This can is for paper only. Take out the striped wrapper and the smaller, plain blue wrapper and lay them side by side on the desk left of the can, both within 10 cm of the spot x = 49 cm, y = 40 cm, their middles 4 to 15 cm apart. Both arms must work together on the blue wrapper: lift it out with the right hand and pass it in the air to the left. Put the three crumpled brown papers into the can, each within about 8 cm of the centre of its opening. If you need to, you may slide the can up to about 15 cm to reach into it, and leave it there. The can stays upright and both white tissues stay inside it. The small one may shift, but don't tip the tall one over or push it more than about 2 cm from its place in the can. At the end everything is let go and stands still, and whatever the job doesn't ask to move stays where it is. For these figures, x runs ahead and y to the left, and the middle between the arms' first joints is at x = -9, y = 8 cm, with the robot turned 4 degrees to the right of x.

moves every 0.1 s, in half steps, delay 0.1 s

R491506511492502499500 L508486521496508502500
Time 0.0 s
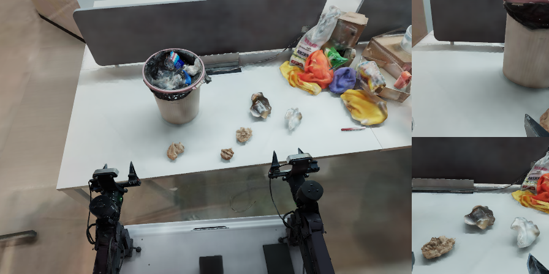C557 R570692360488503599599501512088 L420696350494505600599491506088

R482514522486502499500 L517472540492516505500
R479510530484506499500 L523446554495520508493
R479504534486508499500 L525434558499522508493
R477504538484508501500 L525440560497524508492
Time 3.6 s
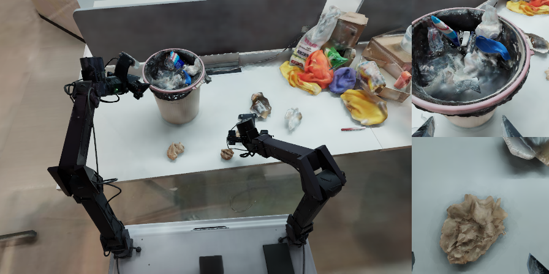C557 R541721396502574567600499498088 L444655411558550564575497434052

R500496502 L502494496
R500496502 L500494496
R500496502 L502494496
R502496502 L502494496
R502496502 L502494496
R502496502 L502494496
R500496502 L502494496
R500496502 L500494496
R502496502 L502496498
R502496502 L500496498
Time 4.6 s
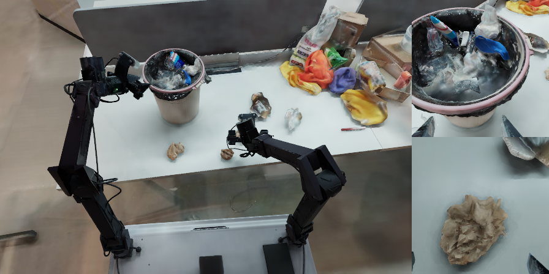C557 R541721396502574567600499498088 L445655411558550564575497434052

R502496502 L500496498
R500496502 L500496498
R500496502 L500496498
R502496502 L500496498
R502496502
R502496502
R500496502
R500496502
R502496502
R502496502
R500496502
R500496502
R501514514 L522508504500510502500
R502532526 L543516508498518502500
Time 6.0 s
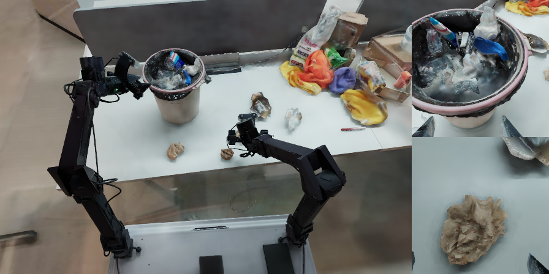C557 R541722396502574567600499498088 L445654411559549564574498433052

R501542534 L565528510496526504500
R500540540 L569538510494528503500
R498536542 L569536510494528503500
R500534540 L569534510496528504500
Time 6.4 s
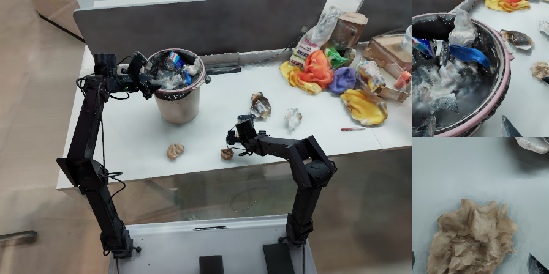C557 R541731401502575566600499497088 L456658413567551553563498423052

R500518526502498500460 L569534510495528506500
R499502514502500500460 L570536508493528505500
R497492506504500500460 L560540507494522503500
R500494504502500500460 L549544508494516503500
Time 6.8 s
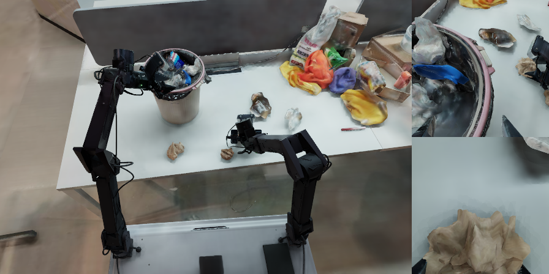C557 R542735405502575567600500497060 L471664415575554539547498412052

R502496502502500500460 L539542511496508504500
R502496500500500500460 L535542513
L531544517
L528548523
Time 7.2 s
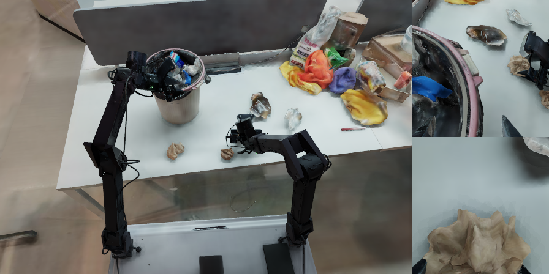C557 R541735405502574567600500497060 L478670416576555535543498410052

L517534518498496504460
L507518511498496502460
L499508506498498502462
R500496502 L498506504498498500480
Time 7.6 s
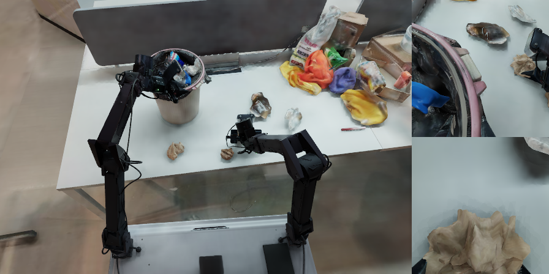C557 R541735405502575566600500498060 L480674418575556535543498410020

R500496502 L498506502498498500481
L498506502498498500481
L500506502
R501472494 L500506502
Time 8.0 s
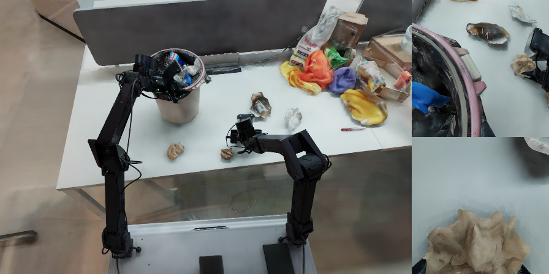C557 R541735405502575566600500498060 L480674418575556535543498410020

R499448486 L498506502
R500430480 L498506504
R500430474 L500506504
R502438474 L500506502
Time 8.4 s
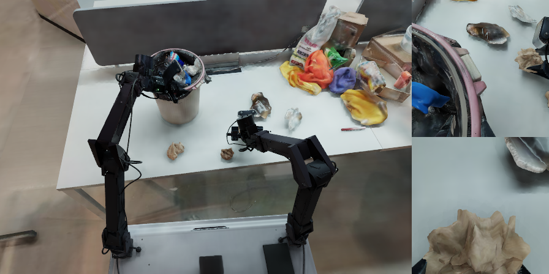C557 R541724403501574567600500498060 L480674418575556535543498410020

R502448472500492498490 L498506502
R501454466502484498490 L498508504
R498452458502474500490 L507506495
R498448454500468500490 L515506487
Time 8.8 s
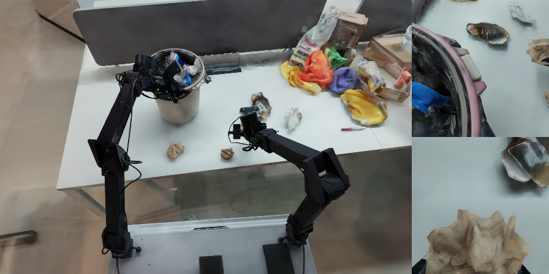C557 R541713398497573569600500504060 L480674418575556535543498410020

R497460462500472500490 L517506487
R497460462500472498490 L526506480
R498456456500468498490 L533506473
R498456460500470500490 L533506471494502499490
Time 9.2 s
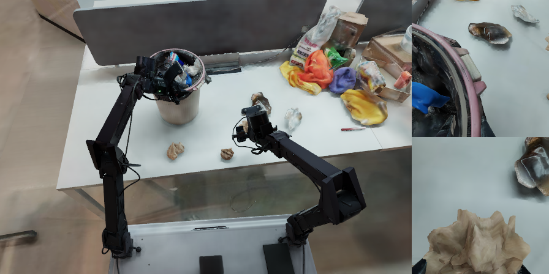C557 R541703391484571568598501522060 L481674417574556538545500411020

R498456458500470500490 L544506462494504497490
R496452453500466500490 L550506454494504497490
R494452459502470500490 L548504456494502497490
R493450461502470500490 L552504454492504497490
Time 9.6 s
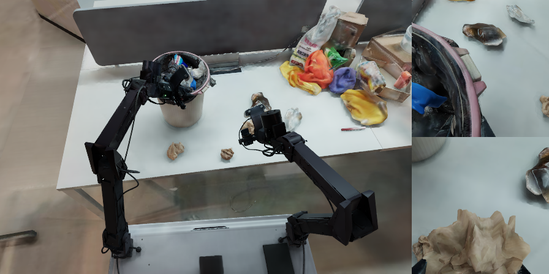C557 R541691382470569565591501541060 L488674410573557537545500411020

R494450455500466500490 L552506454494502497490
R496452459500470500490 L546506460
R494476475500480500490 L552504454
R495498490498492500490 L557504447494502497490
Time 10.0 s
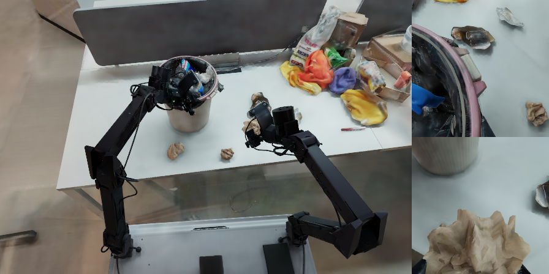C557 R541683377460568561584501554060 L495674405573557537545500411020

R496506498 L555504449494504497490
R496504500 L548504456494504497490
L539506465
L535506469
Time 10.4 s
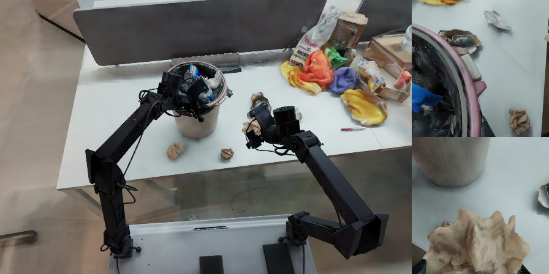C557 R541682376459569560583501556060 L503674397573557537545499411020

L526504478
L518504483
L509504489496504498526
L509506491496504498525
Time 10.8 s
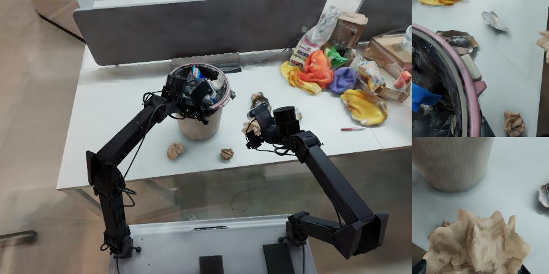C557 R540683376459569560583501556060 L505674395573557537545499411021

L509506491496502498521
L502504498
hold
hold
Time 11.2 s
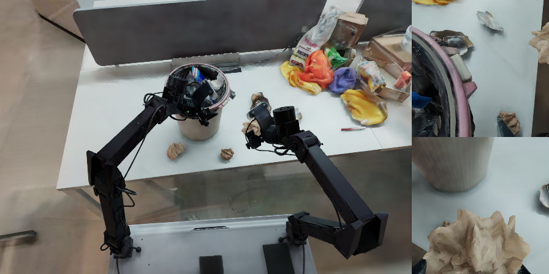C557 R540683376459569559583501556060 L506675394574557535544498410044

hold
L492476497
L484452495
L476430494500496500500
L470426495500494500500
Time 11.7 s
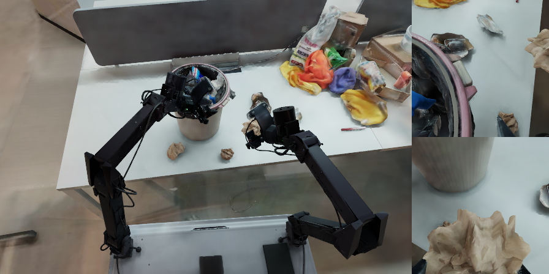C557 R540683376459569559583501556060 L505667393574556536545498410044

L476448496498494502500
L479478512498480502500
L477498532496466502500
L476502546498456502505
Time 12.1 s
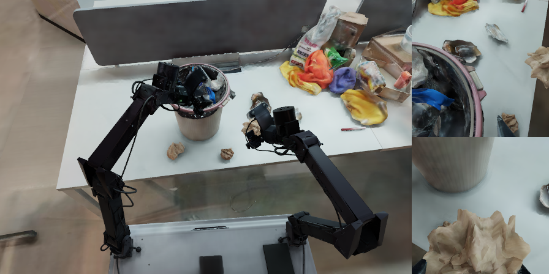C557 R540683376459569559583501556060 L500660395570557543554498416044

L476496550500454500505
L476494550500456500505
L476492550500456500500
L475496552502454500500
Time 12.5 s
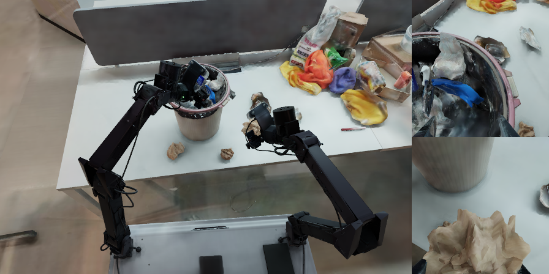C557 R540683376459569559583501556060 L497658402558557559572499430050

L476500550500454500500
L476498550500454500505
L474498550500454500505
L474504546498456500505
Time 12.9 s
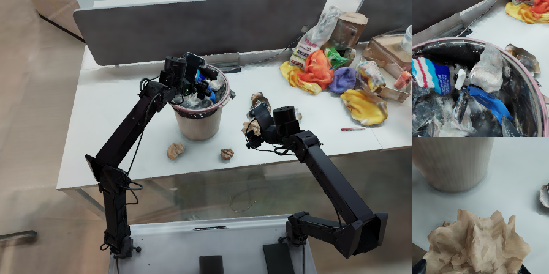C557 R540683376459569559583501556060 L493656411540556573587500452053

L474506540498460500500
L482508526498472502500
L488516519498482502500
L495524516498490502500
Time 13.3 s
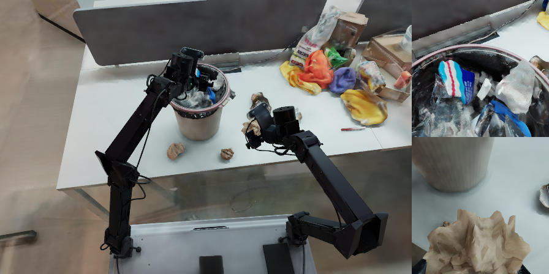C557 R540683376459569559583501556060 L490656417525556579595500470057

L497524516500492502500
L496522518500494502500
L496520518500494502500
L497520516500494502500
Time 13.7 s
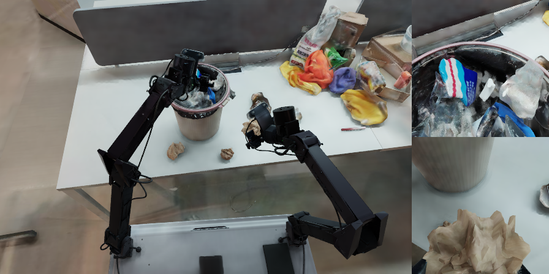C557 R540683376459569559583501556060 L490659419523556579596500472057

L497518516502494500500
L495514514502494500500
L495508510
L495502508
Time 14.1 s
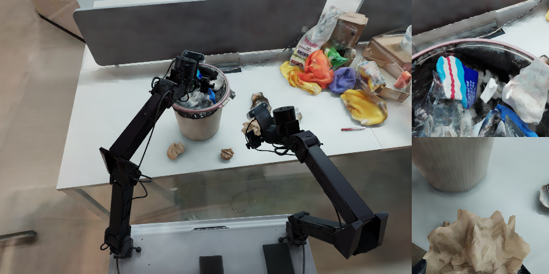C557 R540683376459569559583501556060 L490662420522556580596500473057

L495504506
L495502506
L495504506
L495504506
L495504506
L495504506
L495504506
L495504506
L495504506
L495504506
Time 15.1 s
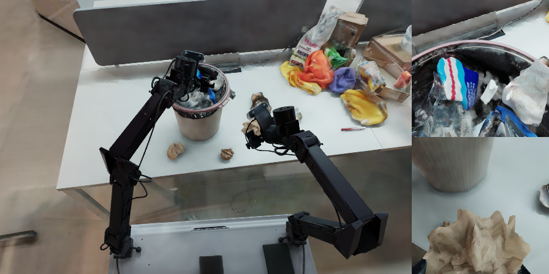C557 R540683376459569559583501556060 L490661420522556580596500473057

L496504504
L498502502
hold
hold
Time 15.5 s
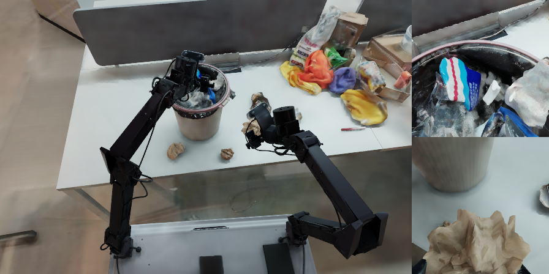C557 R540683376459569559583501556060 L490662421521556580597500475057

L496514518
L497526536
L498538548
L498540550502502500500
L502530540
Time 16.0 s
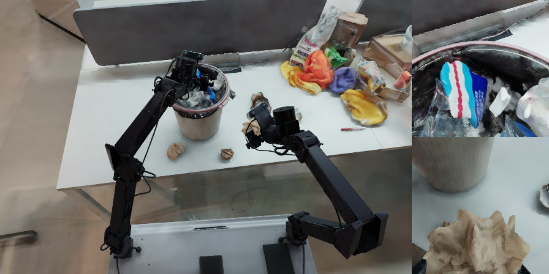C557 R540683376459569559583501556060 L488669428519557580597500477057

L507520533
L510516527
L508516525
L508518525
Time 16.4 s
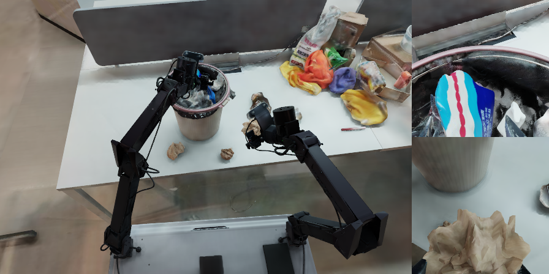C557 R540683376459569559583501556060 L489673434520555581597500476057

L508520525
L507514513
L504508502
L502500498500502502460
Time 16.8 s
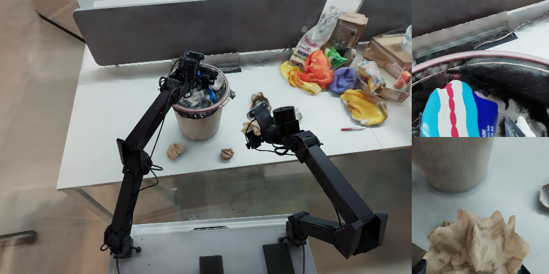C557 R540683376459569559583501556060 L490675437520555581597500476057

L502500498500502500460
L502502498500502502460
L502502498500502502475
L502498498500502500490
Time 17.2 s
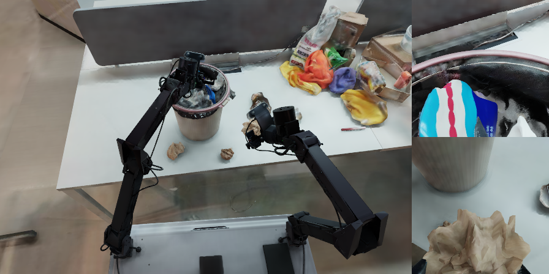C557 R540683376459569559583501556060 L490675437520555581597500476010

L502498498500502500492
L502500498500502500492
L502498498500502500492
L501474492504502500492
L497450484508502499492
L496414476516502497492
L495386469520502496492
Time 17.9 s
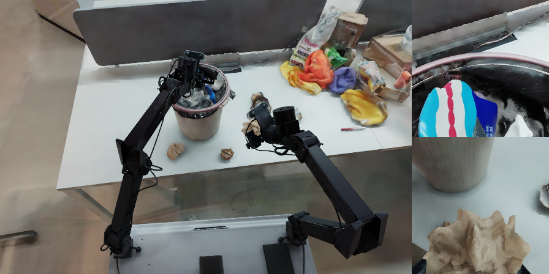C557 R540683376459569559583501556060 L490670436521552583597500476009

L496418480516500497492
L497466490506500501492
L498498496
L500504498
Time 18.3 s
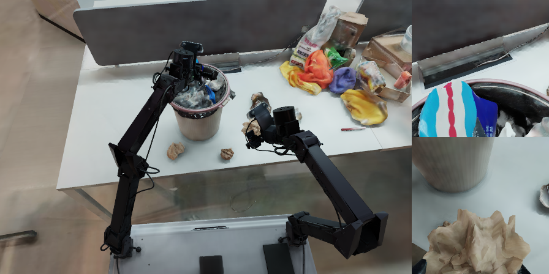C557 R540683376459569559583501556060 L489659433522546586597499476009

hold
hold
L476502500499506510492
L452502502498510518492
L430500502498512524492
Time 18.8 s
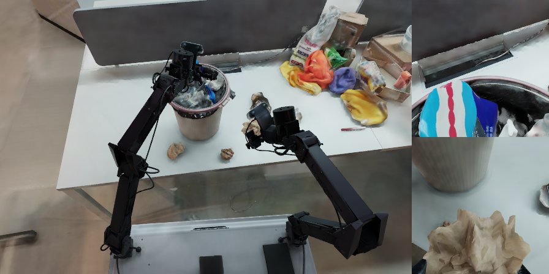C557 R540683376459569559583501556060 L488660433522547585596503474009

L420490499500514526492
L426490495500516528492
L430494496497518530492
R483482511500502504490 L430500496497518530492
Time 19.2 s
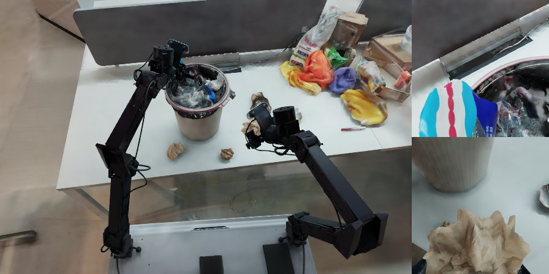C557 R540683376459569559583501556060 L470659435519552583592519467009

R464464523501506506490 L428498496498518528492
R451448530503510508490 L436498496498516524492
R451446532501512508490 L446494495498514522492
R453448532501514510490 L454494496500514520492
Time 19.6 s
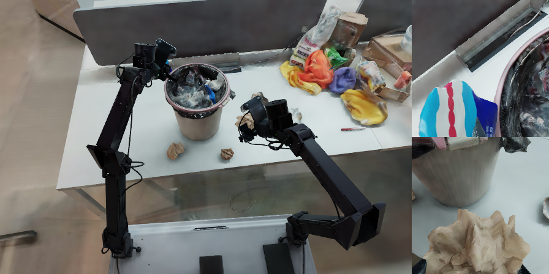C557 R533676380458567561584503554060 L458659435517556581586531460009

R455452530501514510490 L458500496498514518492
R455452530501514508490 L458506496496512518492
R453450532501514508490 L456504498496512518492
R470466521499510506490 L472506500497510514492
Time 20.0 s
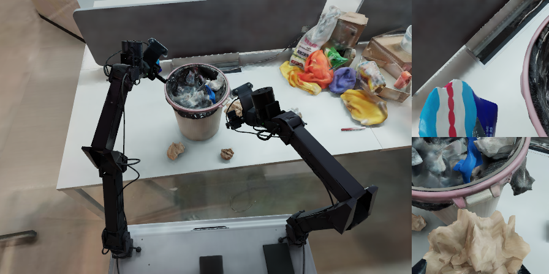C557 R521666387458563565587508549060 L448658435516558580579541454009

R470466521499510506490 L470514497497510516492
R463460527499512506490 L462518497496512520492
R457454528501510508490 L458516496496514520492
R457460528501512508490 L450524496498514524492
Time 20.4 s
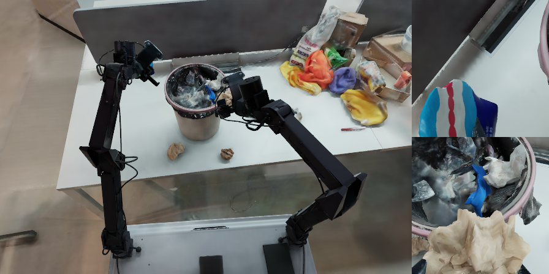C557 R514659392458561567589512544060 L440661435513562578572548449009

R455462532501514508490 L450540496498518528492
R449470536501514508490 L456552496499520532492
R450478540501514510490 L464548495501520530492
R448488542501514510490 L472548494503518530492
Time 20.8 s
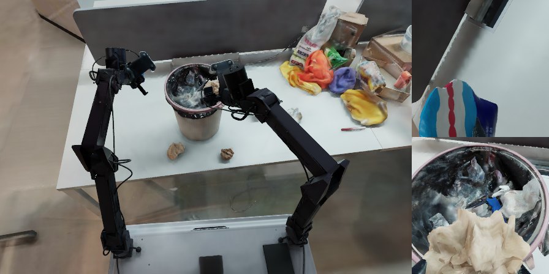C557 R503653399459558571591517539060 L431673434509567574557557441009

R446496543501514510490 L476554494504518528492
R446504543501514508490 L478556496504516528492
R450510544503514508490 L476556496502516528492
R452516544503514510490 L474556496502514528492
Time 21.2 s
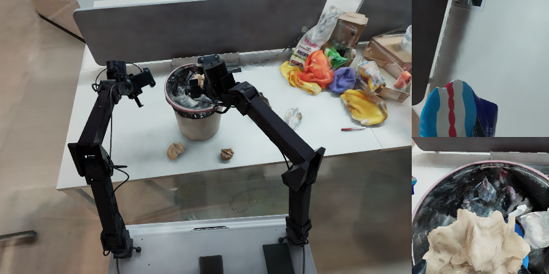C557 R492656407461556573592521532060 L426686432505569572540565435009

R450516546505512510490 L474558496502516528492
R450518546505512510490 L476558496504516528492
R450518546505512510490 L474558496504516528492
R456524542503512508490 L476558496504514528492
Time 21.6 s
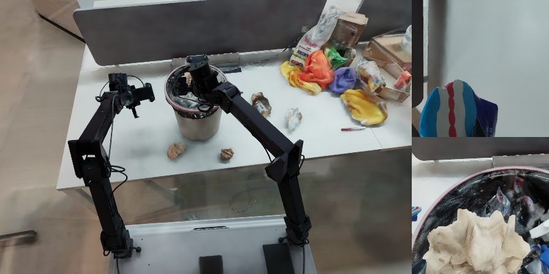C557 R483661415463553576593525528060 L422698431500571571524569431009

R462528539501510508490 L476556496502514528492
R477536530500508504490 L476558496502516528492
R486540525498506502490 L474564498502516528492
R492542521498506500490 L476572498500514526492
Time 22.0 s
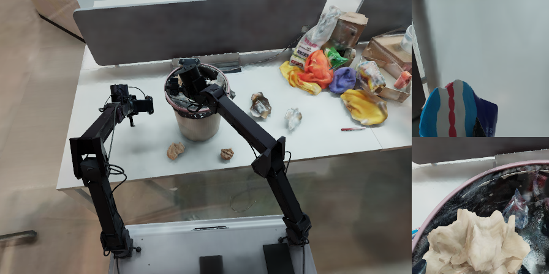C557 R476670422465553577593528523060 L417711429494570571503572430009

R494548522498504500490 L480574500498512524492
R501528514 L487570507501508514492
R501506508 L491568513501506508492
R502490504502502502517 L495556510
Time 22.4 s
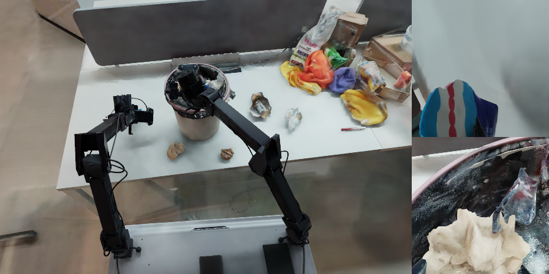C557 R475678424466556576594528522060 L414725430490570571492570430009

R502488502502502502517 L500542504
R502490500502502500515 L502522502502500500524
R502494500 L502508500500500498524
R502494500 L502502500500500498518
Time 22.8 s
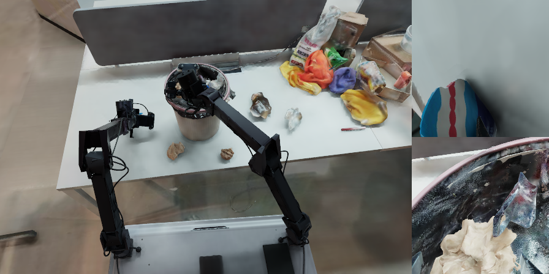C557 R475677424466555576593528522076 L414730430490569571491571430028

R502494500 L502504498
R502494500 L502502498
R504494498
R504494498 L502504498
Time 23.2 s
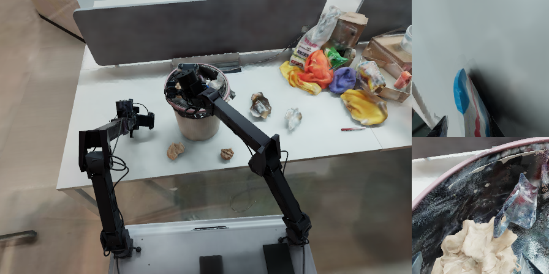C557 R475677424466555576593528522076 L414730430490569571491571430031

R509472485 L502504498
R515446471 L502502498
R528428458502500496500 L505488484
R534416455503498494500 L507474470
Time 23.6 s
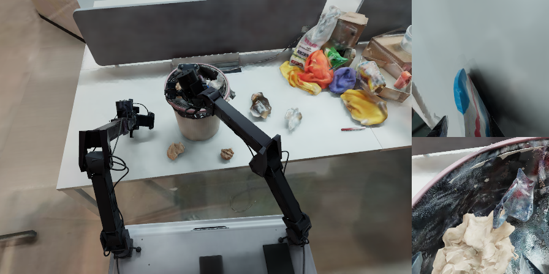C557 R476673420466556575594527522076 L414730430490570571491571430031

R535432463503500492500 L507468470
R541460469502498482488 L507454466503498494500
R544476474500494474488 L508448455501496492500
R546478478502492474492 L510448453501496490500
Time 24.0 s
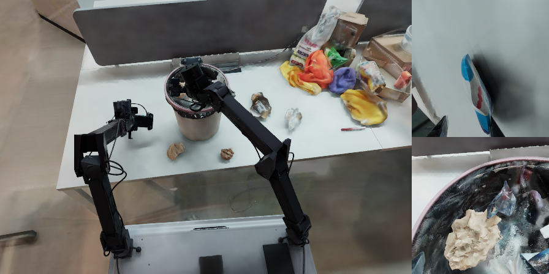C557 R482665415468559574595520525066 L414722423490569572493571430031

R558472475503490470488 L511450465504490480506
R567468470503488464489 L513460469505484470506
R575472466502488456483 L514460473507482464508
R575472468502488456488 L514460475509480465505
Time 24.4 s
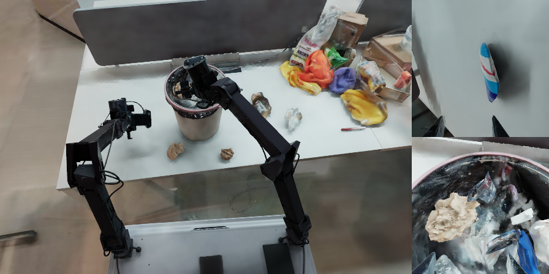C557 R492661410474564572594501533050 L415713418492567574508574434039

R552478479503492470494 L512474483506488474500
R546482480502492474489 L509478485504488476505
R544484480502492474490 L511480485504488476505
R548484480500494474494 L511476485504488476500
